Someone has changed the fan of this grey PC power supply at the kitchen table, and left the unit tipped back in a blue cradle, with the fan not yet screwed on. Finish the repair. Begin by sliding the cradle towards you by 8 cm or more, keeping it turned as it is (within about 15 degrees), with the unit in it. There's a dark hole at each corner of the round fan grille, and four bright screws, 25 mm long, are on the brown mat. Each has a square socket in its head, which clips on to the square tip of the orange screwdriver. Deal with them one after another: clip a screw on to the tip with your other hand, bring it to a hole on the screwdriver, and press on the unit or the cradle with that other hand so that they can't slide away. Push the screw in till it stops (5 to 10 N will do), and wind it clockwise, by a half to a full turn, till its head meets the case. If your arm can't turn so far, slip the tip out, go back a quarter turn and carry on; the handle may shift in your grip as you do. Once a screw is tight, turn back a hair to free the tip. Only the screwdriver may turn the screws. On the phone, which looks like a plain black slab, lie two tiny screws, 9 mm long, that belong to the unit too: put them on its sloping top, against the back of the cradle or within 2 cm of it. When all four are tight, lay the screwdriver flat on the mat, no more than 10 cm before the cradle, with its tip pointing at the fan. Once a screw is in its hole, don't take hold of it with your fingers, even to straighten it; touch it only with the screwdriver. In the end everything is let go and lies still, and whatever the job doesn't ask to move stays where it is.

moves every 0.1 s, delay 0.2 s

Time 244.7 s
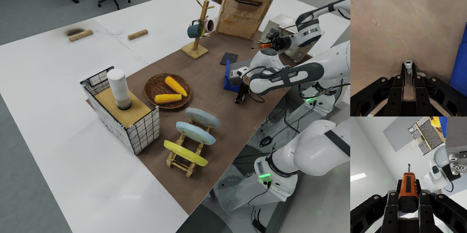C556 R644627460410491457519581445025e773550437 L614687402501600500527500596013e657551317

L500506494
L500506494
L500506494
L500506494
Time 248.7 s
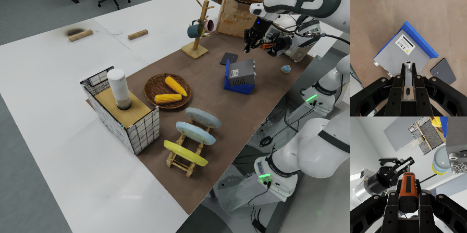C556 R645627460410491457518581445025e773550437 L611627443491600496446498584013e647553329

L503493501500489501490
L503493501499494501490
L503493501499496501490
L502493500499497501490
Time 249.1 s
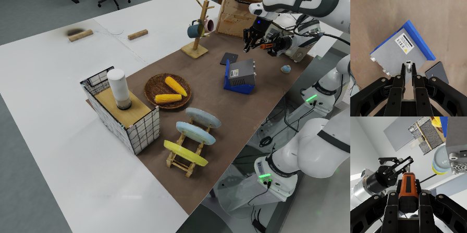C556 R645627460410491457518581445025e773550437 L611627444491600496437497577013e646553329

L502493500499497501490
L502494500
L501496501
hold
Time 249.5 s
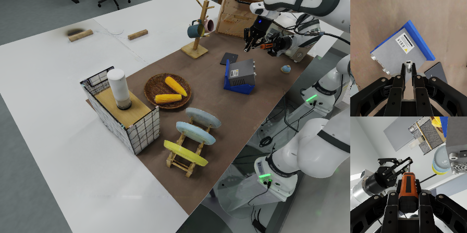C556 R645627460410491457518581445025e773550437 L611625444491599496435497576013e646554330

hold
hold
hold
hold
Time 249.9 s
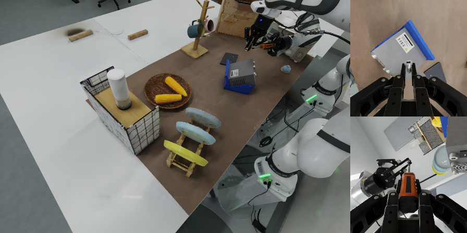C556 R645627460410491457518581445025e773550437 L611625444491599495434497575013e645554330

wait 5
R500500500513501507490 L500500499498521499490
R500500500526502513490 L500499499496542498490
R500500500536504518490 L499500499494559497490
R500501500541504520490 L499500499494566497490
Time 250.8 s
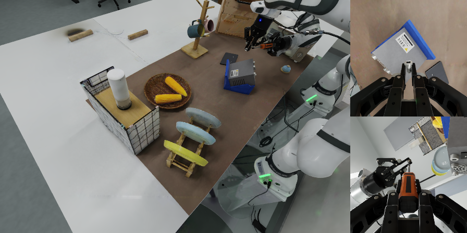C556 R644626460410490457514587453025e773550437 L612625444491599495446499584013e645554330

R500502499536503519490 L499500499494570496490
R500502498530502517490 L499500499494571496490
R500503498519501511490 L500500500494572496490
R500503498511501506490 L501500500494572495490
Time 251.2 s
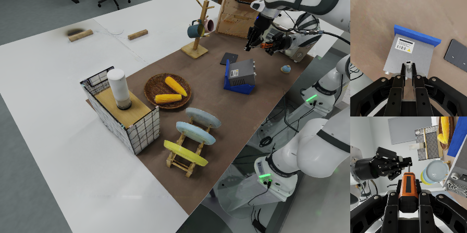C556 R645626461410489457495599486025e773550437 L611625444490599494511507599013e645554330

R500503497506500503490 L501500500494572495490
R500501497504500502490 L502500500494572495490
R500501497503499501490 L502500500494572495490
R500501497503499501490 L503500500494572494490
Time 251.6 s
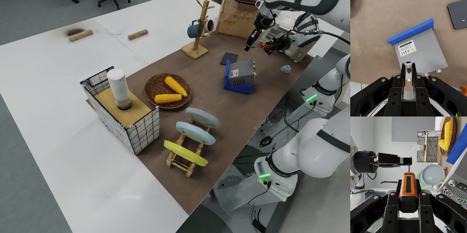C556 R645626461411488457490599494025e772550438 L611625444489599494574512566013e645554330

R500501498 L503500500494572494490
R500501498 L503500500493571494490
L504500500493571494490
L504500500493572494490
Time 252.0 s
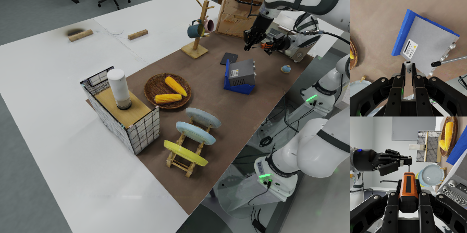C556 R644626460411488456489599496025e772550438 L610625444488599495599512499013e645554330

L504500499493572494490
L504501499492572494490
L503500498494557494490
L502500498495541495490
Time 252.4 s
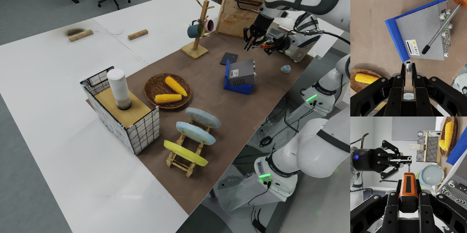C556 R644626460411488456489599497025e772550438 L610625444488599496574506433013e645554330

L502500498497525496490
L502501499498514496490
L503501499499508497490
L503502499499505497490
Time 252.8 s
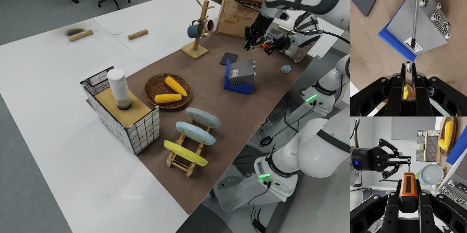C556 R645627460411489456489599497025e772550438 L610624444488599495549502413013e645554330

L503502499499504497490
L503502499499503497490
L503501500500502497490
L502501500
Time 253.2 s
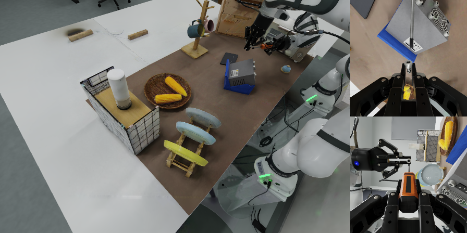C556 R645627460411489456489599497025e772550438 L610625444489599495547501412013e645554330

hold
hold
hold
hold
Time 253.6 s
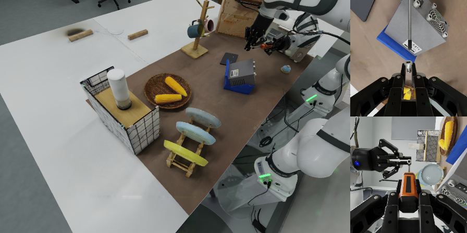C556 R645627460411489456489599497025e772550438 L611625444491599495546500411013e645554330

hold
L503500501
L506501503
L507501503
L509501505
L511501506
L512502506
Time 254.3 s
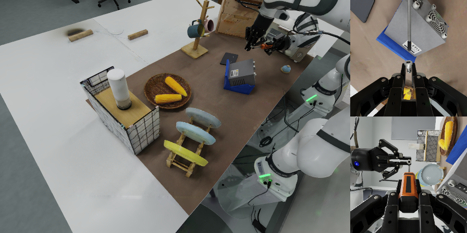C556 R645627460411489456489599497025e772550438 L612625444491600495545500411013e645554330

L510502506
L507502505
L505501504
L505501504
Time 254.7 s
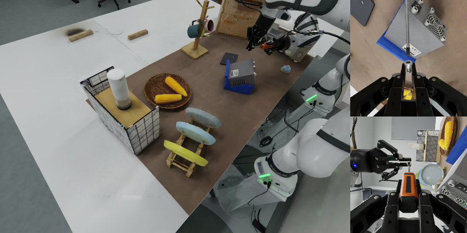C556 R645627460411489456489599497025e772550438 L614625445492600495544500410013e645554331

L505501504
L505501504
L503501503
L502501502
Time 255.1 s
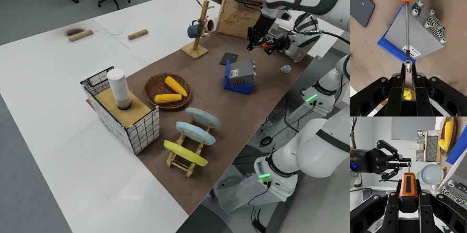C556 R645627460411489456489599497025e772550438 L615625445492600496545500411013e645554331

L501500502
L501500502
hold
hold
